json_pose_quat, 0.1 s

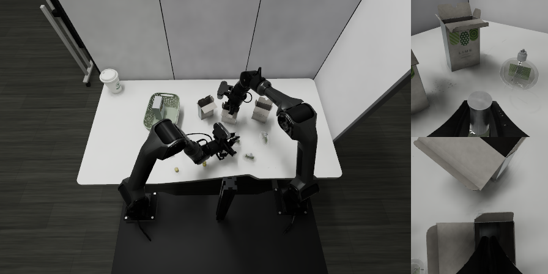R 408 -75 113, 14 31 -94, 94 -35 2, 0. L 270 -98 81, 53 -80 -29, -83 -55 0, 17. Camera -197 49 934, 48 -1 -88, -3 -100 -1
{"right": {"position": [0.408, -0.075, 0.113], "rotation": [0.089, -0.808, -0.563, -0.149], "gripper": 0.000}, "left": {"position": [0.270, -0.098, 0.081], "rotation": [0.281, 0.707, -0.381, 0.525], "gripper": 0.017}}

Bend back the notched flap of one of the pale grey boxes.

{"right": {"position": [0.406, -0.075, 0.110], "rotation": [0.095, -0.806, -0.565, -0.148], "gripper": 0.013}, "left": {"position": [0.271, -0.096, 0.079], "rotation": [0.279, 0.707, -0.380, 0.526], "gripper": 0.010}}
